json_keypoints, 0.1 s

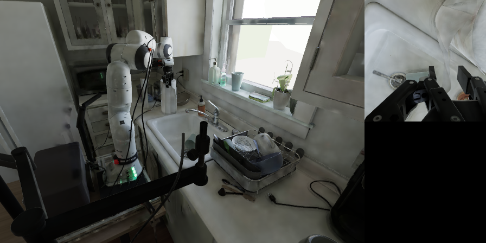R 453 390 273, 2 2 -100, 85 53 3, 37. Camera -110 -852 699, 42 77 -48, 88 -48 0
{"arm": {"points": [450.7, 387.9, 393.4, 429.0, 374.8, 272.7, 477.3, 405.1, 274.2]}}

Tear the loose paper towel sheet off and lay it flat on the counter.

{"arm": {"points": [451.2, 385.9, 378.4, 433.1, 374.5, 257.0, 481.0, 403.9, 260.1]}}
